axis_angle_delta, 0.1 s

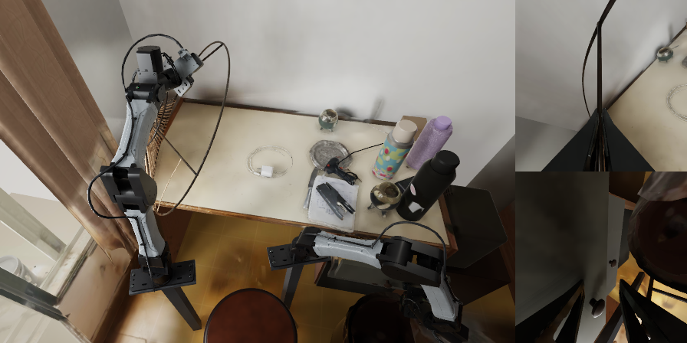R -160 -586 -105, 63 -20 -75, -71 26 -66, 48. L 484 46 437, 77 -58 -26, -60 -52 -61, 6. Camera -388 -13 969, 62 -11 -78, -17 -98 0

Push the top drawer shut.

right position: 5.0 -2.3 2.2; rotation: -0.39 -0.91 -0.13 6.7; gripper: 4.9
left position: 0.1 0.0 -0.2; rotation: -0.04 0.02 -1.00 0.6; gripper: 0.0
